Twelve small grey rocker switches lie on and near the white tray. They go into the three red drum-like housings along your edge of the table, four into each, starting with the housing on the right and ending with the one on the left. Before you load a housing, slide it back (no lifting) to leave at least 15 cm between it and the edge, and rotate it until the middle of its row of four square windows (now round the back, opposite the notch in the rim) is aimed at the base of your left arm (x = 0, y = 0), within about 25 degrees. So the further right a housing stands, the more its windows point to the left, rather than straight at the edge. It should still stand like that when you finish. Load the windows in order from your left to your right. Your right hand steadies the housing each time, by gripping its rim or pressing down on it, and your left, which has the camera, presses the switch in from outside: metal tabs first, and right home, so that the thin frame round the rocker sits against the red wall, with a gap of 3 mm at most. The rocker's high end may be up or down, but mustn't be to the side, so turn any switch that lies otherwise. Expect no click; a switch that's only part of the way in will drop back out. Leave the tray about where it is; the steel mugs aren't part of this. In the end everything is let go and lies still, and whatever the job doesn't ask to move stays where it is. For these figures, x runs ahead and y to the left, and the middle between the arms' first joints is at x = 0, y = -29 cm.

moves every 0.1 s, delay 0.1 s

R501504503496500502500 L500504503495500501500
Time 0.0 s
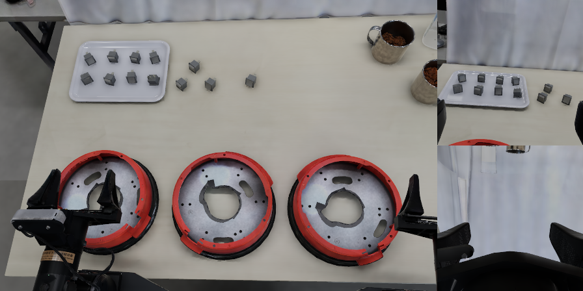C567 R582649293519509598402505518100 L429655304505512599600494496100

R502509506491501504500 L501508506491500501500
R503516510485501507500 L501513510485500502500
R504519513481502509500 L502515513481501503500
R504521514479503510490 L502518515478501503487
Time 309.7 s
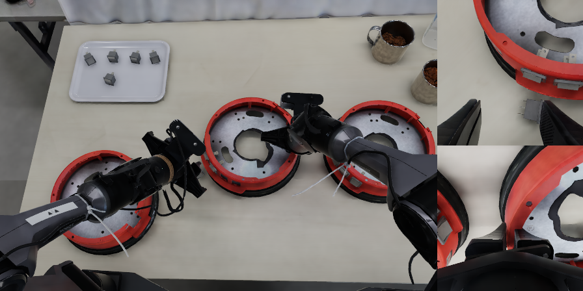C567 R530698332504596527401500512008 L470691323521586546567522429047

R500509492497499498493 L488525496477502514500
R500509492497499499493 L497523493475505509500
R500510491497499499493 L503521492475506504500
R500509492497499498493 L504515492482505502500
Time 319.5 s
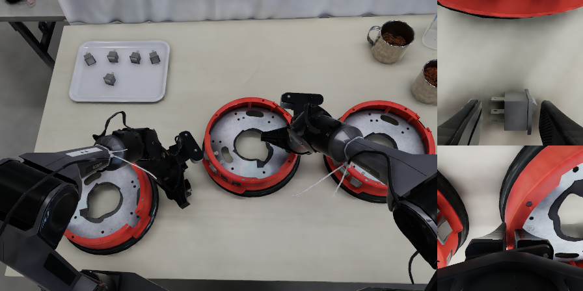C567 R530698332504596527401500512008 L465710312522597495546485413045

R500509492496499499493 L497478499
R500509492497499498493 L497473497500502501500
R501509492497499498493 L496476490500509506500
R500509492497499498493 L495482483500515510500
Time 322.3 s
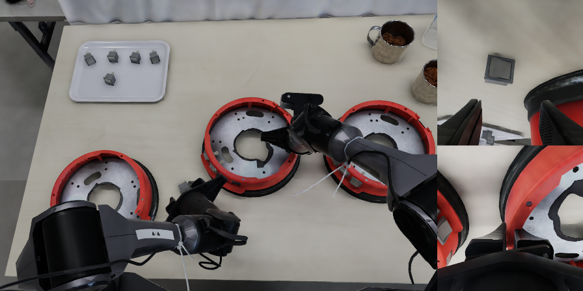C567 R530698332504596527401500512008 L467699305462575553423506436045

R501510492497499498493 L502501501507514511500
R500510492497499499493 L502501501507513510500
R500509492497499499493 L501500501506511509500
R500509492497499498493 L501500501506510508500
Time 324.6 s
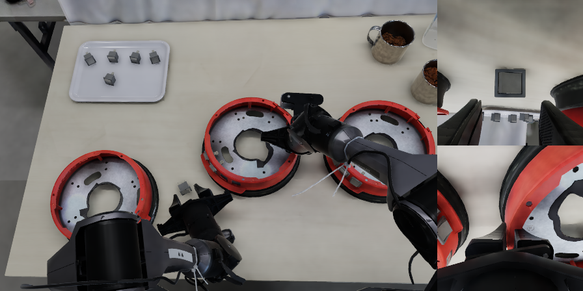C567 R530698332504596527401500512008 L468704306466564569410501455045

R500509492497499498493 L499512505
R500510492497499499493 L499510504
R500510492497499499493 L499510503498499499495
R500509492497499498493 L499511502498499499495
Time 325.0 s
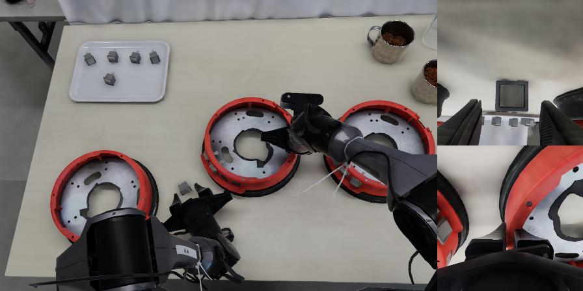C567 R530698332504596527401500512008 L468706308466564569410501455044

R500509492497499498493 L499510501
R500510492496499499493 L499508500
R500509492497499499493 L499505500
R500509492497499498493 L499504500
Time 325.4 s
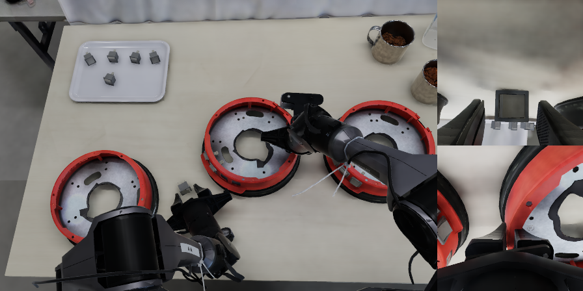C567 R530698332504596527401500512008 L468708308466564569411501455041

R500509492497499498493 L499503500
R500510492497499499493 L499503500
R500510492497499499493 L499503500
R500509492497499498493
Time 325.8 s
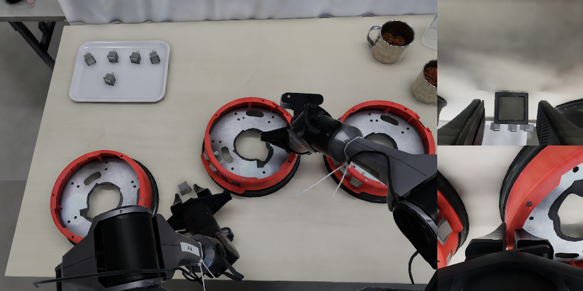C567 R530698332504596527401500512008 L468709308466565568411501455041

R500509492497499498493
R500510492497499499493
R500510492496499499493
R500509492497499498493
R500509492497499498493
R500510492497499498493
R500510491496499499493 L500500502
R500509492497499499493 L499500503
R500509492497499498493 L499500503
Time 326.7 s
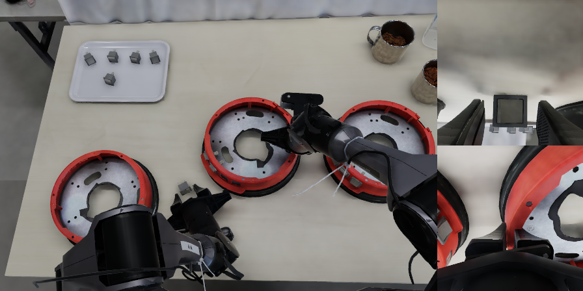C567 R530698332504596527401500512008 L467709308466565568411501454041

R500509492497499498493
R500510492496499499493
R500510492497499499493
R500509492497499498493
R501509492497499498493 L500500500500500500494
R500510491496499499493 L500500500500500500494
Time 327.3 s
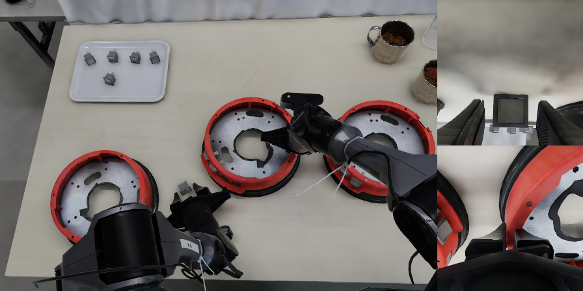C567 R530698332504596527401500512008 L467709309466565568411501455038

R500509492497499499493 L500500500500500500488
R500509492497499498493 L500500500500500500488
R501509492497499498493 L500500500500500500488
R500510492497499499493 L500500500500500500488
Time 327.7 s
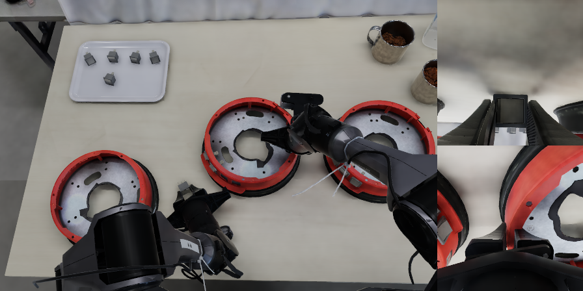C567 R530698332504596527401500512008 L467709309466565568411501455025

R500509492497499499493 L500500500500500500488
R500509492497499498493 L500500500500500500494
R500510492497499499493 L500500500500500500494
R500509492497499499493 L500495500500500500494
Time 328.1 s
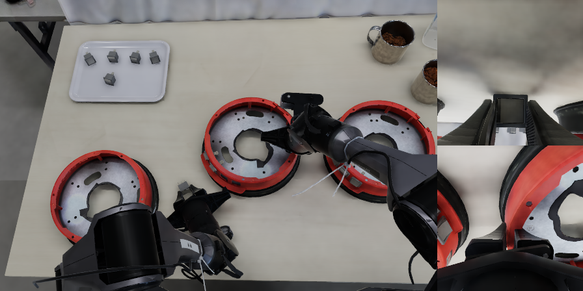C567 R530698332504596527401500512008 L467709309466565568411501455025

R500509492497499498493 L500491500500500500504
R500510492497499499493 L504480501500500498500
R500509492497499499493 L507469502500500496500
R500509492497499498493 L515461506501499489500
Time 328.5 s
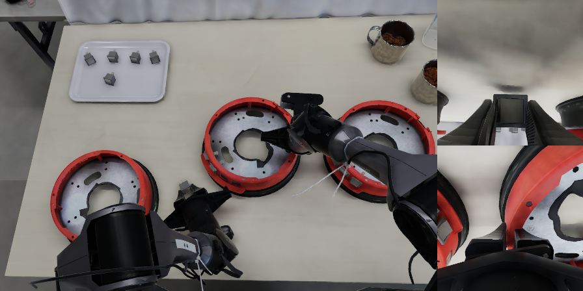C567 R530698332504596527401500512008 L468705309468566568410503456025

R500510492497499499493 L523459509500499483500
R500510492496499499493 L528459512501500478500
R500509492497499498493 L530461512501501476500
R500509492497499498493 L529464513500502476500
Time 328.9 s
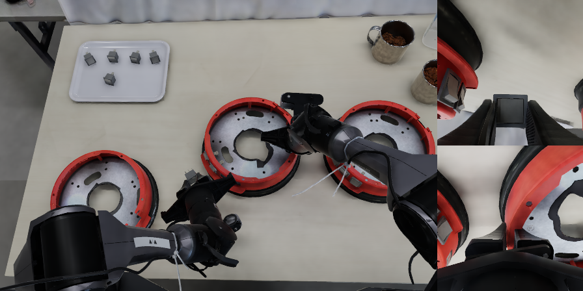C567 R530698332504596527401500512008 L475693312481571568414521454025

R500509492497499498493 L529464514499503475500
R500510492497499499493 L526465517499505475500
R500510492497499499493 L524467518499506475500
R500509492497499498493 L521469518499507476500
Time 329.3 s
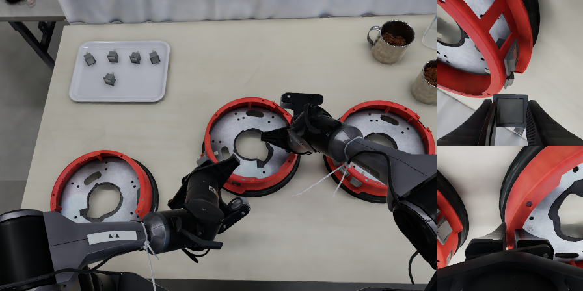C567 R530698332504596527401500512008 L482684317502574567421543455025

R500509492497499498493 L518470518499509476500
R500510491496499499493 L514471516499511477500
R500509492497499499493 L511472515500512477500
R500509492497499498493 L507472511501513478500
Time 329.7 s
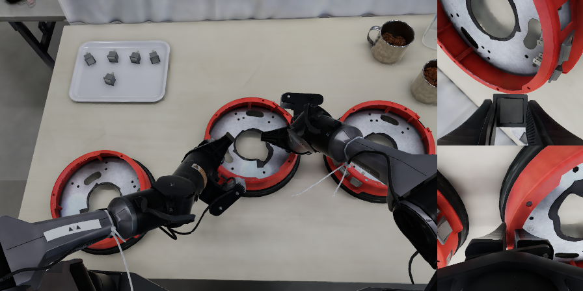C567 R530698332504596527401500512008 L485677324525572565431560460025

R500509492497499498493 L506471508502513477500
R500510492497499499493 L503471503503514478500
R500509492497499499493 L501471499503515478500
R500510491496499498493 L497477492502516479500
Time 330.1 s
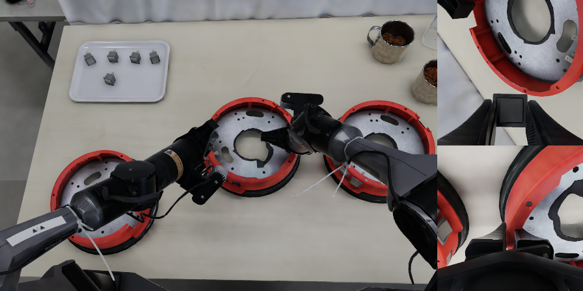C567 R530698332504596527401500512008 L484671326549563561442575468025

R500510492497499498493 L495483485500517479500
R500509492497499499493 L494499477494514482500
R500509492496499499493 L495511473491512484500
R500509492497499498493 L497511478492509489500
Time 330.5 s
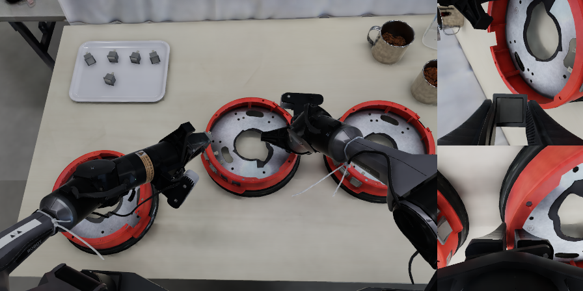C567 R530698332504596527401500512008 L481672320568555549454584470025

R501509492497499498493 L499517480491506492500
R500509492497499498493 L498524481488504495500
R500509492497499499493 L498527481487503497500
R500510492496499499493 L498528480486502497500
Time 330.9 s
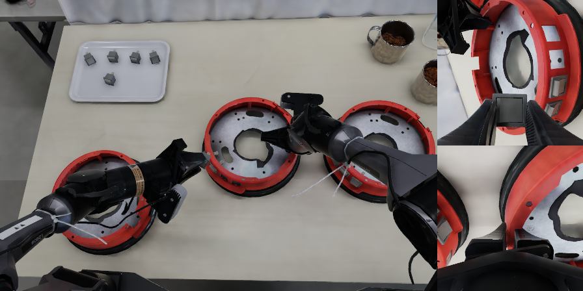C567 R530698332504596527401500512008 L479680313573557538457581461025

R500509492497499498493 L498529478485502498500
R500509492497499498493 L498526479486501498500
R500509492497499498493 L498525477486501498500
R500510492497499499493 L499524477487501497500
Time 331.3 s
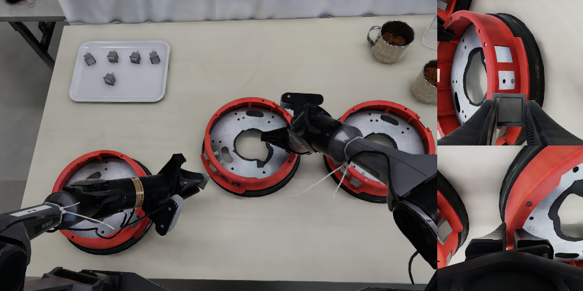C567 R530698332504596527401500512008 L478691305574562527457573447020

R500509492497499499493 L500522479488500497504
R500509492497499498493 L501513487492500497500
R500509492497499498493 L500500500500500500504
R500509492497499499493 L500500500500500500504
